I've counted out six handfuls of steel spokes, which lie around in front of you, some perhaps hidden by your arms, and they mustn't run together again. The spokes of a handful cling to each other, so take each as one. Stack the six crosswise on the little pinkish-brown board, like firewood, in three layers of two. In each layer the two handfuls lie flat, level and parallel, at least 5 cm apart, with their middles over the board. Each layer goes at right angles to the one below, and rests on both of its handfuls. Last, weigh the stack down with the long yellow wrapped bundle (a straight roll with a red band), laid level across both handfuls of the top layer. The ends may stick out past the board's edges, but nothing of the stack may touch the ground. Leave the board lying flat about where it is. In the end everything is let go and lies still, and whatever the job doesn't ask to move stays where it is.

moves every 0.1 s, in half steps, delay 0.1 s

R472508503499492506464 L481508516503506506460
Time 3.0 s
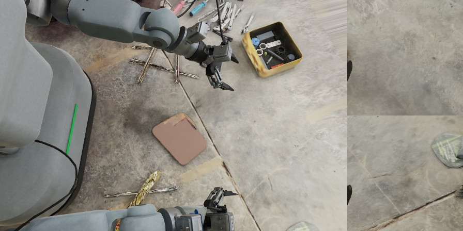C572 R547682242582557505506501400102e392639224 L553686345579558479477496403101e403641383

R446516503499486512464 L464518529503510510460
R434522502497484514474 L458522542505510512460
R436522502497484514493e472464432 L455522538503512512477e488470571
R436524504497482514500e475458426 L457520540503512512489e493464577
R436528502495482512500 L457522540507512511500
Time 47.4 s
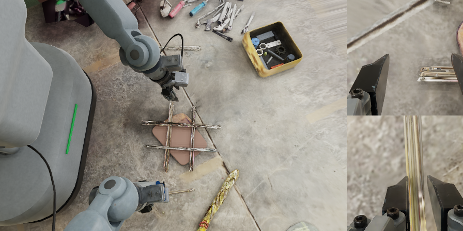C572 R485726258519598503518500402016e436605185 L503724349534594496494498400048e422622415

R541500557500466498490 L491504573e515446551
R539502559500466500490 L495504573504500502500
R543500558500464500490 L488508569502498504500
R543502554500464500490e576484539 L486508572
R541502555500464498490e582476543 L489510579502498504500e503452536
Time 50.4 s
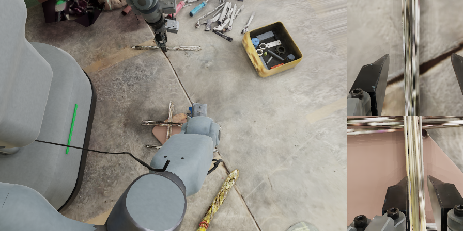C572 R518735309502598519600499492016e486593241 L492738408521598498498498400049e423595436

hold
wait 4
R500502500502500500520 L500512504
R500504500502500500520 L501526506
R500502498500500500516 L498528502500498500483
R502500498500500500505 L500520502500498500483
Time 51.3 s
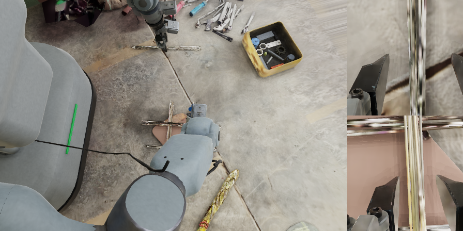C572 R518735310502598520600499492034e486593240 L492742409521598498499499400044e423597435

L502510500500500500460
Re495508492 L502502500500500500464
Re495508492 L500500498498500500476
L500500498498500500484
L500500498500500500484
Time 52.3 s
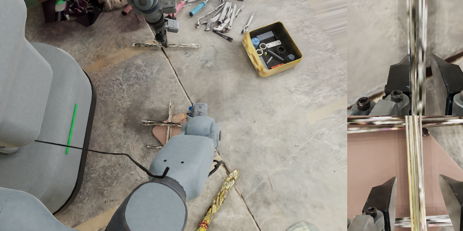C572 R517728307502598520600500492034e487590236 L492736410520598500500500400016e423595436

R499446464 L509448447
R496480498 L504482476
R491498511
R496500504
hold
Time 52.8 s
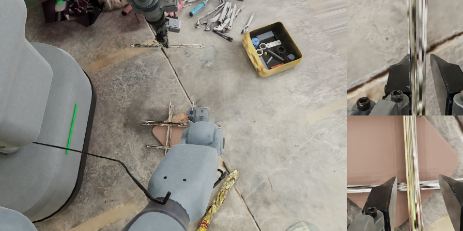C572 R517722302502598520600499492034e487583229 L494729403521598498499498400016e422591438

hold
hold
hold
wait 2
R507496485500504500531 L502494474500514500490
R513490469500508500531 L503488444500526500490
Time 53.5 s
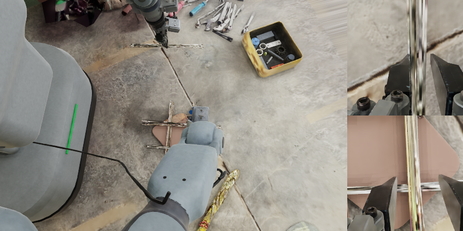C572 R517721302502598520600500492044e487583227 L493729402520598498495499400016e423592437

R518492456498512500521 L505488421498530500490
R520494458500512498505 L505492417496532500490
R517496462500510500500 L503496421498532498490
R516498458500510500500 L503496425498530498490
R520498458500512500500 L501496420498530500490e535512489
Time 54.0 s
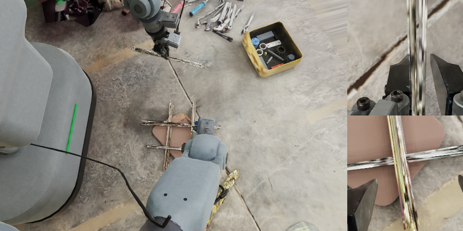C572 R521721292504598520598500483065e485581222 L493727383519598492467499406016e426595435

R520498454500512500500e499484484 L505496423500532500490e541510488
R520498458500512500500e499484488 L505498423500534500490
R524500454498510498500 L505498421498532500490
R522502452500510498500 L503498423498530500490
R522502454500512498500 L505498425498530500490e548510480
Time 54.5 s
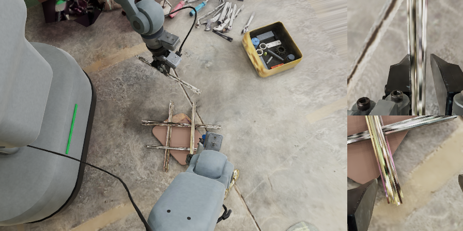C572 R525721282506598519596500473065e484579217 L494727365516598487442499419016e435599431

R520502454500512500500 L503500425498532500490e556506479
R518504456500512500500 L505500427500532498490
R518504456500512500500e499490492 L503502427500530500490
R518506456500510500500e499490494 L503502427500532500490e577494467
R522504452498510498500 L508502431502532498490
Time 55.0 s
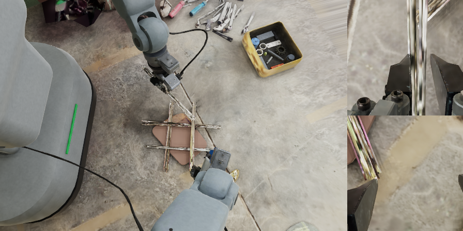C572 R529722272508598519593500464065e482579213 L493727345511598482422498438016e449602424

R520504454500512500500 L508504431500532498490
R520506454500512500500 L504506429500532500490
R518508456500512500500 L506506435502532500490e574492449
R516508458500510500500 L508506433502532500490
R516508456500510500500 L508508435500532498490
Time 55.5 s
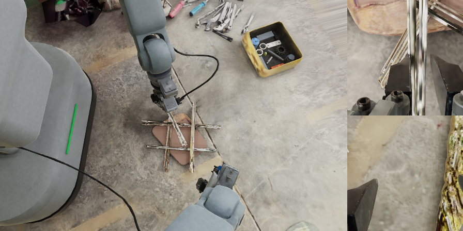C572 R533723261510598518590499456065e481579210 L494728327506598480407498463016e466601413

R516510458500512500500 L507512439500530498490
R515510465500510500500 L505512449500524500490e563484440
R512508473500508500500 L508510459500518500490e559476444
R512508475500508500500 L512510475504520498490
R510510473500508500500 L506512479502520500490
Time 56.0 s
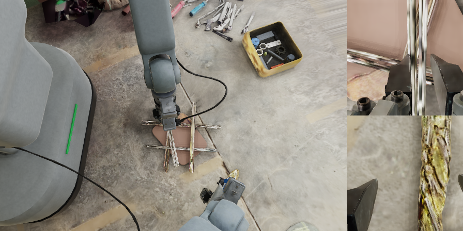C572 R536726254511598517586499449065e479581209 L494731314501598479401498484016e479599400

R510510475500506500500 L504508480500518500490
R507508483 L509506489500512498490e533476465
R507508487500506500500 L505506491500514498490e537470463
R505510489500508500500 L508508495502520498490
R505510489500508500500e503502506 L507510493502522498490
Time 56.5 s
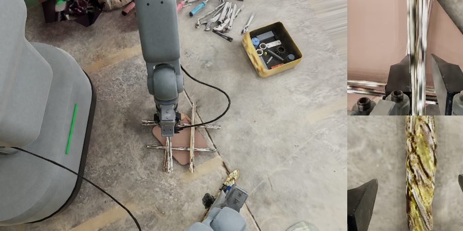C572 R537728249512598516583499445065e479583209 L494733310498598479400498499016e486595391

R505510491500506500500e505502508 L507512493502516498490
R505512491500504500500 L506512495500508500490e517488470
R506506495 L504506500e514488481
R500504498 L508502503
L506500501
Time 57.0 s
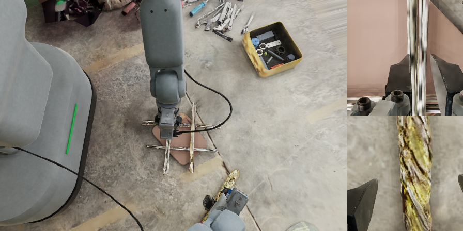C572 R538730248512598516581500442065e479585210 L494735309497598479400498506016e489593386

hold
hold
hold
hold
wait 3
R498520504 L500502500500500500520
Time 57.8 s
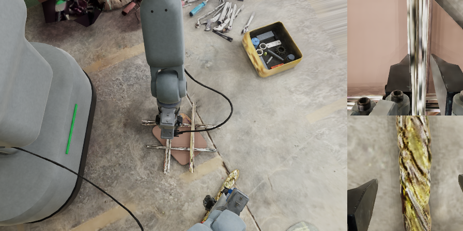C572 R538730248512598516581500442065e479586211 L494735309497598479400498506016e489593386

R497542506 L500504500500500500520
R494546505 L500504500500500500516
R498538496 L498502500502500500505e511490485
R503526494498502498479 L496502500e513486483
R501518494498500498479
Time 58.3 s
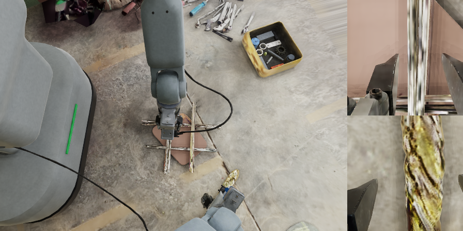C572 R537739249512598516581500441059e478592215 L494735309497598479400498506033e490593385

R502508498500500500460
R502502496500500500460 L496500502
R502500496500500500463
R496502500500500500474
R496502500500500500474
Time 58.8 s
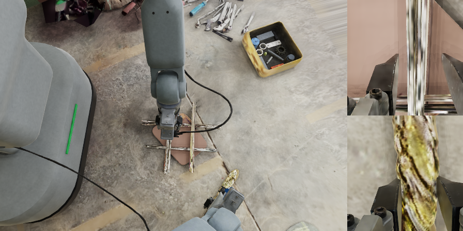C572 R538740249513598516581499441026e478592215 L494736309497598480400498506033e490591384

R496502500500500500474
R498474500 L502472498
R498448500 L500446500
R494416525 L504420524
R492398547 L504408548e505412556
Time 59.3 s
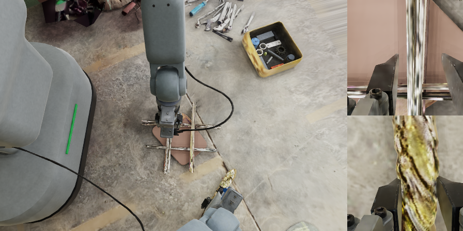C572 R536733249512598514581499441026e478588212 L495726311497598480400498506033e491586387

R490434549 L501442534e505436532
R499474528 L499480508
R504496498 L492500499
R507496493
R508496495
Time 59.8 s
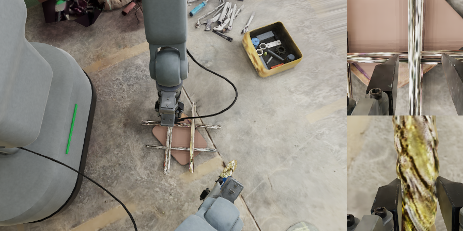C572 R533725255512598516581500441026e479580207 L495719316497598480400499506033e492577393

R508496497
R506496499
R504496500
R504498500
hold
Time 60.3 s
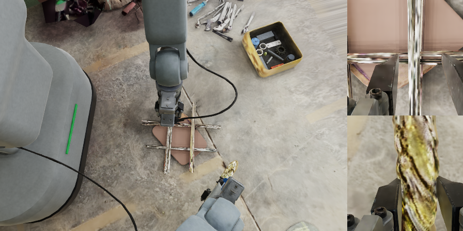C572 R534724255512598516581499441026e478580207 L495719316497598480400498506033e492577394

hold
R488494525500512500490 L502490518500500500516
R476488548500522500490 L503480536500500500516
R460490572502524502490 L506480550500500500511
R457496574502524502490 L504486548
R458498570502524502490e505512514 L505490552e496466520
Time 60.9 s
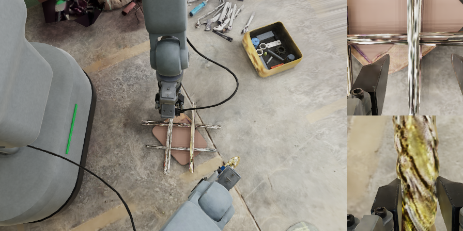C572 R530722265516598512568498427026e478582207 L495716324497598479400498506049e490572399

R460500570502524502490e510510521 L505490552e496464518
R464500572500522500490 L507490556
R464502572502524500490 L505492556
R460504572502526502490 L505494552
R460504572502524502490e507528532 L505494552
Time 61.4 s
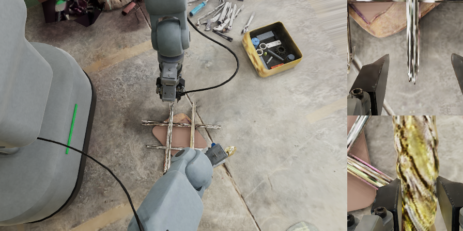C572 R522722279518598508548498412026e478588212 L496714337497598479400498506049e487566405

R462504574502524500490e505530536 L505492552
R462506570502524500490 L505492554
R460510570502524500490 L507492552
R460512570502524500490 L505492554
R464514568502524502490 L506492550
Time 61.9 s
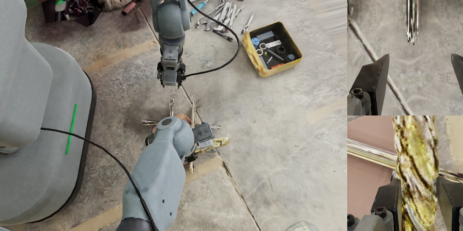C572 R514724296520598504525499403026e478597220 L497712350497598479400498506049e482562412

R469514555500520502490 L506492544
R480512540500516500490e480548526 L507494535e478494524
R483514532500516500490e476548518 L507494532e478496524
R482516526502518502490 L507492528
R486512525502516502490 L506492524
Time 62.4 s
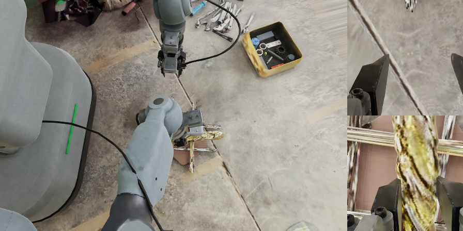C572 R509727305520598501508499400026e475607227 L497711359497598479400498506049e478559417

R491508517500510500490 L506494518
R493508513500512500490 L503496516
R491512513500516500490 L503494516
R491512513500518500490e477534514 L504494518
R491508511500510500490e478528506 L505496510
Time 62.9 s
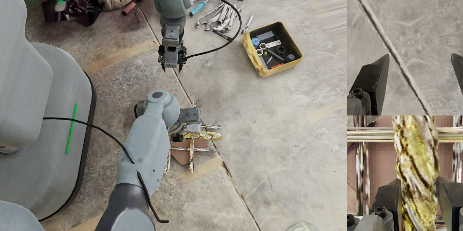C572 R508729307521598498495499400026e473611231 L498709362497598479400498506049e475558420

R493510509 L503494508
R497512508502502500490 L503490510
R497508508 L503492506
R497504506 L502496502
R497500506
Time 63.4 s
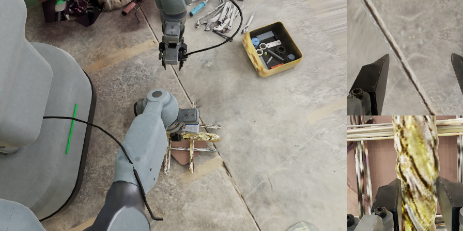C572 R507731307520598497492499400026e470615232 L498708363497598479400498506049e474557420

R497500506
R497500506
R497500506
R497500506
R497500506
R497500506
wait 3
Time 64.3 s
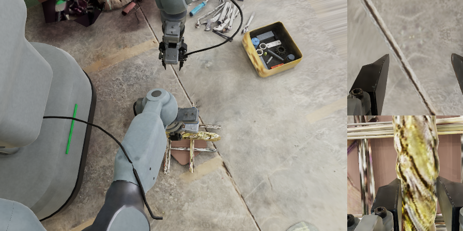C572 R507731308520598498492500400026e470615232 L498708364497598479400498506049e474557421

hold
R500502500500500500526
R500502500500500500526
R500500500500500500522
R501498494498500500507
R501466494
R501434494e499490472
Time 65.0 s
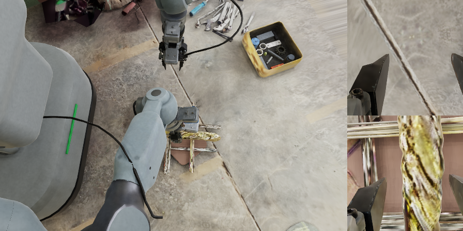C572 R507729309520598498493499400051e470613229 L498708364497598479400498506049e474556421

R501414472e495480442
R495412444
R494412428
R496408434
R492408436
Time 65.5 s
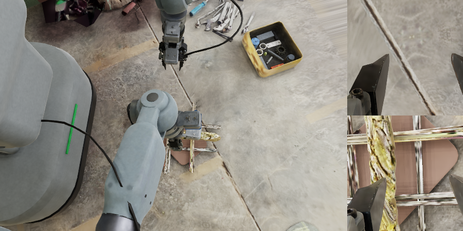C572 R506707296520598498492499400051e469605214 L498708364497598479400498506049e474556421

R494410432
R496410432
R496408432
R498444460
R499482488
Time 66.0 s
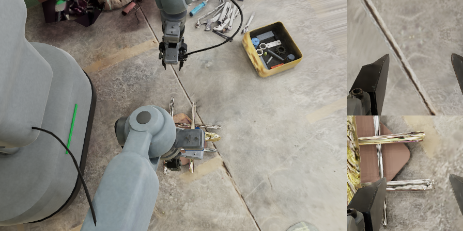C572 R506686280521598498492500400051e465594198 L498708364497598479400498506049e474556421

R496502498
R498504496
R498504496
R498504496
R498502496
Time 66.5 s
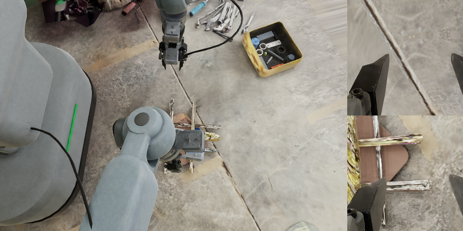C572 R506686280521598498493500400051e465593196 L498708364497598479400498506049e474556421

hold
hold
hold
hold
hold
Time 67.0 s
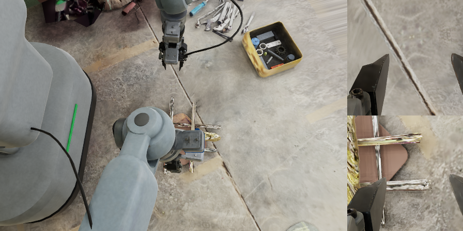C572 R505686280521598498493499400051e465593196 L498708364497598479400498506049e474556421

hold
hold
hold
hold
hold
